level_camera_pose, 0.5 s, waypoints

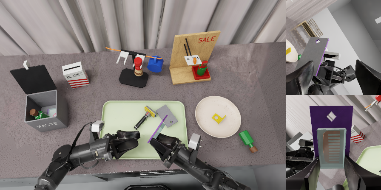R 32 651 172, -81 -11 58, 34 72 61, 38. L -35 596 154, 96 -18 21, -3 -82 -57, 69. Camera 848, -2 89 46, 100 2 0
R508663293419489558534572561038 L491649289596482521497418443069

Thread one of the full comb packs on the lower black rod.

R513670307434497575558561554027 L491649288596482521497417444070
